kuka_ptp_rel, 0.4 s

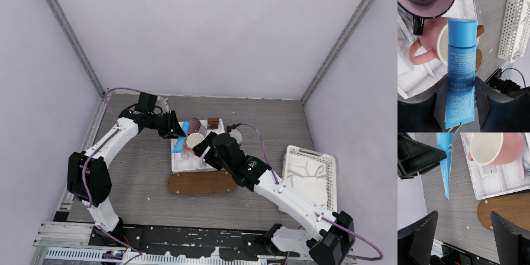R joints 46 76 65 -26 12 66, 278 -19 227, 69 43 -57, -13 -71 -69, 64. L joints -15 105 88 -37 39 -29, 381 73 177, 28 -73 -62, -12 -67 73, 34. Camera -92 -22 942, 54 2 -84, 5 -100 0

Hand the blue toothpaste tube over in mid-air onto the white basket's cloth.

R: PTP_REL {A1 2.02, A2 3.36, A3 1.09, A4 1.73, A5 1.56, A6 0.92}
R: GRIP(64.1)
L: PTP_REL {A1 -2.60, A2 -3.61, A3 -6.82, A4 11.52, A5 5.66, A6 -8.32}
L: GRIP(0.0)
